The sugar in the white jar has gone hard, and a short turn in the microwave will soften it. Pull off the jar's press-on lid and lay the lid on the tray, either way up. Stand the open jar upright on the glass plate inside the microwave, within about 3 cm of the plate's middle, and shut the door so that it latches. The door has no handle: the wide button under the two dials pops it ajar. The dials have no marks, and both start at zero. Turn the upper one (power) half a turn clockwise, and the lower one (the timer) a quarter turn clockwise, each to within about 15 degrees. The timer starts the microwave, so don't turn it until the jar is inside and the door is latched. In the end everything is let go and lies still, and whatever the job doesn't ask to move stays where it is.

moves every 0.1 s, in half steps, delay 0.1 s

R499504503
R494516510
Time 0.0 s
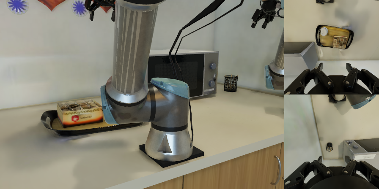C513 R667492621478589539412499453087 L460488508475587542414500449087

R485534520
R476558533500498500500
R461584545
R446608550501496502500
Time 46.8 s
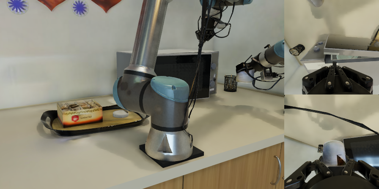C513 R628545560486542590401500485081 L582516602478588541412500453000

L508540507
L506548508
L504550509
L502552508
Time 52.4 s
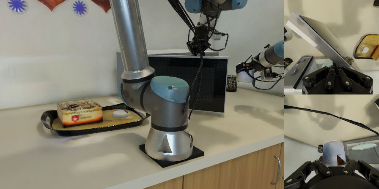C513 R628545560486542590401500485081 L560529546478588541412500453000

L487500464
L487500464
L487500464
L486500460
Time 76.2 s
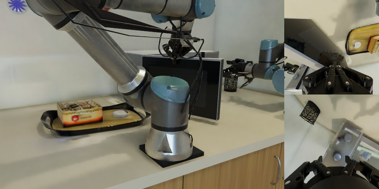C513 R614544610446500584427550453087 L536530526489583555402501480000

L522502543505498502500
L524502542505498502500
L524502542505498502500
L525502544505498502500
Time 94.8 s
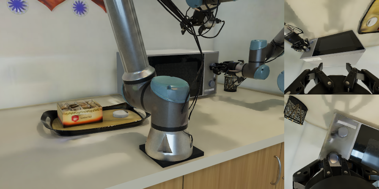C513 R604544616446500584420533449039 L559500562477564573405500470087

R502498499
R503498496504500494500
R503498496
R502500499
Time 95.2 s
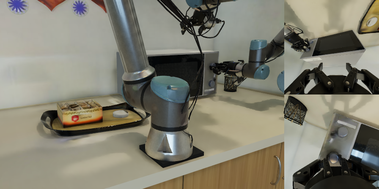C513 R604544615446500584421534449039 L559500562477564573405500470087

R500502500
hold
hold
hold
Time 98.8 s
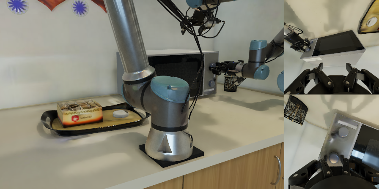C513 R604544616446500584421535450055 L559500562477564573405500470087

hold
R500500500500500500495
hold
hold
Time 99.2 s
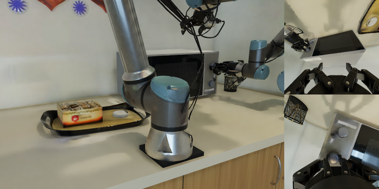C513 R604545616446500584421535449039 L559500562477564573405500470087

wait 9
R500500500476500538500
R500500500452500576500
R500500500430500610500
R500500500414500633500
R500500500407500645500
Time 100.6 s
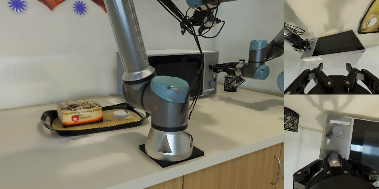C513 R604544616446500584416498446039 L559500562477564573405500470087

R500500500403500652500
R500500500401500655500
R501500502398500659500
R501500502397500661500
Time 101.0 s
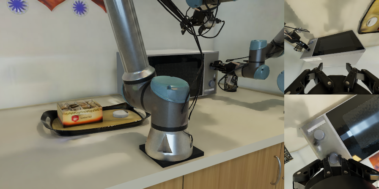C513 R604544616446500584437434459039 L559500562477564573405500470087

R503500501394500665500
R502500499391500668500
R502500499389500672500
R500500500388500676500
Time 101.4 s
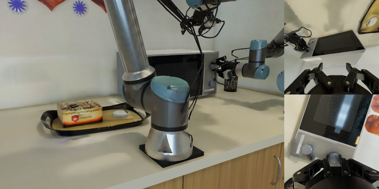C513 R604544616446500584488401492039 L559500562477564573405500470087

R499500498386500680500
R499500498383500683500
R499500498382500686500
R499498498404500653500
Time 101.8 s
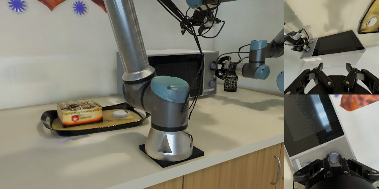C513 R605544616446500584544415528039 L559500562477564573405500470087

R500498500426500619500
R500498500447500585516
R500498500467500553516
R500498500482500528516
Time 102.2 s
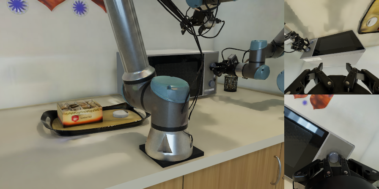C513 R605545616446500584575455548039 L559500562477564573405500470087

R500498500491500513516
R500500500496500506505
hold
hold
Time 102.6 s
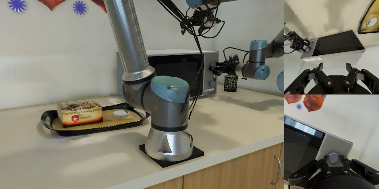C513 R605545616446500584578461549055 L559500562477564573405500470087

hold
hold
hold
hold
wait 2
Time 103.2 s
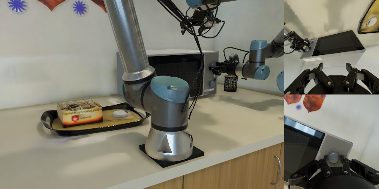C513 R605544616446500584578461549055 L559500562477564573405500470087

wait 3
R497500499
R497498499
R497498499500500500483
R497498499500498500483
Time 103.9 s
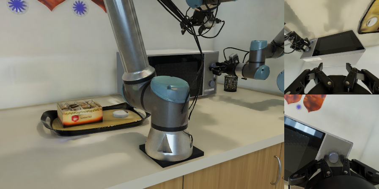C513 R605545616447500584578461549055 L559500562477564573405500470087

R498498501500498500483
hold
R499496503500500500495
hold
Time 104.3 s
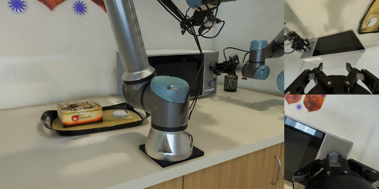C513 R605545616446500584577461550039 L559500562477564573405500470087

hold
hold
hold
hold
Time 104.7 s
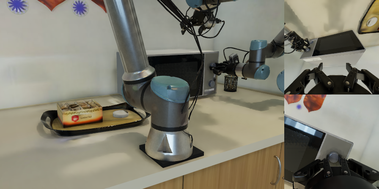C513 R605545616446500584577461550039 L559500562477564573405500470087

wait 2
R498498501523500465500
R498496501546500430500
R498496501568500395500
R498496501584498372500
R498498501591498360500
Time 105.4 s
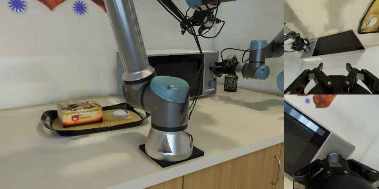C513 R605545616446500584561431539039 L559500562477564573405500470087

R498498501593498355500
R498498501596498351500
R500500500500500500500
R500500500500500500500
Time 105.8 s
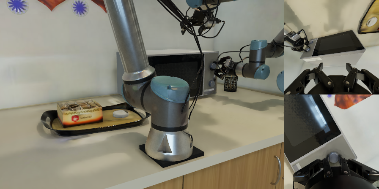C513 R605544616446500584540412526039 L559500562477564573405500470087

R494504507
R494506510
R494506510
R500502500
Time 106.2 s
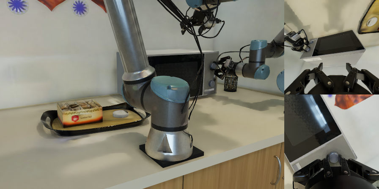C513 R605544616446500584540412526039 L559500562477564573405500470087

R493506508
R488510517
R489510514
R495504504
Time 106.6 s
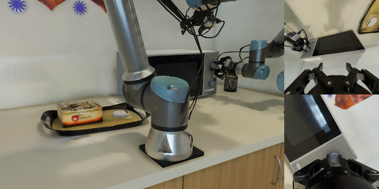C513 R605544616446500584541412526039 L559500562477564573405500470087

R495502504
R504498494
R510492489
R508492489
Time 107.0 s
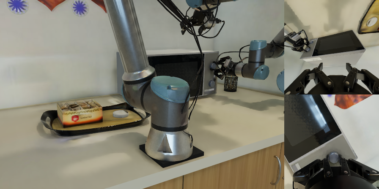C513 R605545616446500584541413526039 L559500562477564573405500470087

R507492492
R507492492
R507492492
R507492492
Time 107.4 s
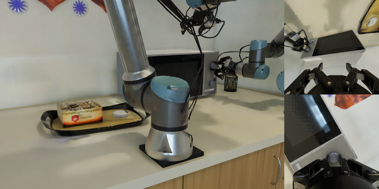C513 R605545616446500584541413527039 L559500562477564573405500470087

R506492495
R506492495
R506492495
R505492496
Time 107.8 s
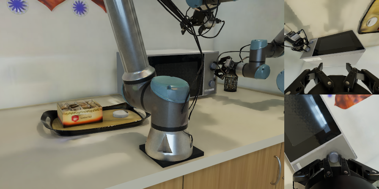C513 R605544616446501584541413527039 L559500562477564573405500470087

R504492498
R504492498
R504492498501500502508
R500500500500500500508
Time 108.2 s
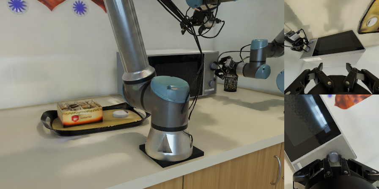C513 R605544615446501584541413527039 L559500562477564573405500470087

R500500500500500500508
R498502501500500500508
hold
hold
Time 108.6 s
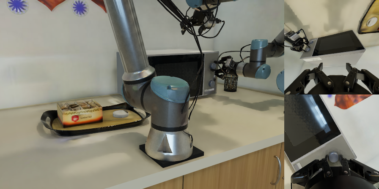C513 R605545615446501584541413527047 L559500562477564573405500470087

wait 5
R498498501
R497496504
R495496504503500501500
R497498504
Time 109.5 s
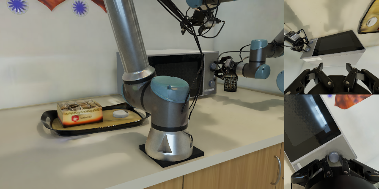C513 R605544616446501584541413527047 L559500562477564573405500470087

hold
hold
hold
hold
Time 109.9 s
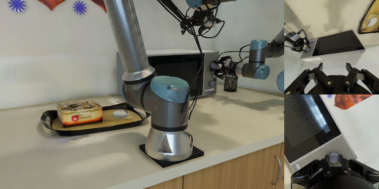C513 R604544616446500584541413526047 L559500562477564573405500470087

hold
hold
R502502499500500500492
R500500500500500500492
R500500500500500500492
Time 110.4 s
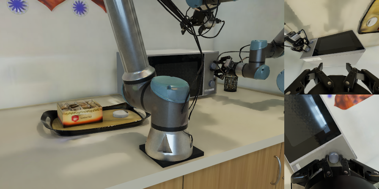C513 R604544616446500584541413526047 L559500562477564573405500470087

hold
hold
hold
hold
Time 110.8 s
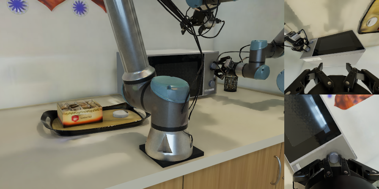C513 R604544616446500584541413526039 L559500562477564573405500470087

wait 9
R500500500525500459500
R500500500549500422500
R500500500573500384500
R500500500590500358500
R500500500599500345500
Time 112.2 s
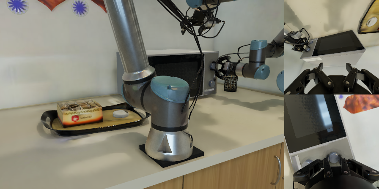C513 R604544616446500584510401506039 L559500562477564573405500470087

R500500500603500339500
R500500500607500333500
R500500500611500326500
R500500500615500322500
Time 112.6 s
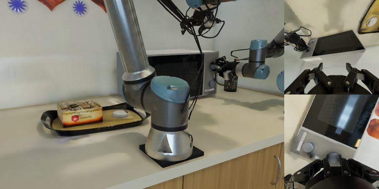C513 R604544616446500584453417470039 L559500562477564573405500470087

R500500500619500316500
R500500500623500310500
R500500500626500304500
R500500500629500300500
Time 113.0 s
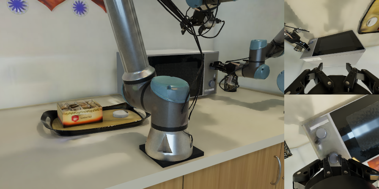C513 R604544616446500584419473448039 L559500562477564573405500470087

R500500500633500294500
R500500500611500326500
R500500500589500361500
R500500500568500395500
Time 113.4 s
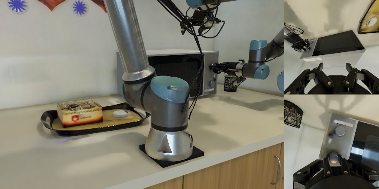C513 R604544616446500584424541451039 L559500562477564573405500470087

R500500500546500430500
R500500500500500500500
R500500500500500500500
R500500500494500507500
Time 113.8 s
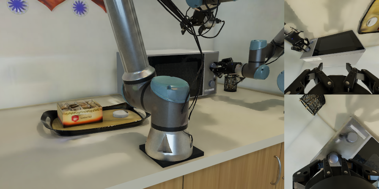C513 R604545616446500584436565459040 L559500562477564573405500470087

R502500499
R504498498
R502498499
R500498500
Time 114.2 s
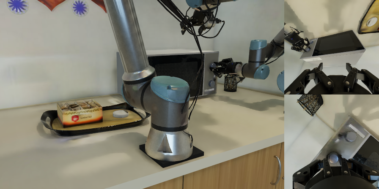C513 R604545616446501584436564458040 L559500562477564573405500470087

R498498501
R497500504
R497500504
R497500504
R496498502
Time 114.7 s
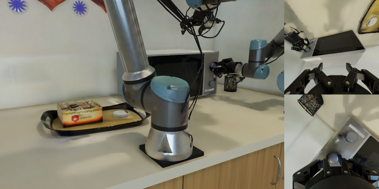C513 R604545616446501584436564458040 L559500562477564573405500470087

hold
hold
R496498502501500502507
R496498502501500502507
R496498502501500502507
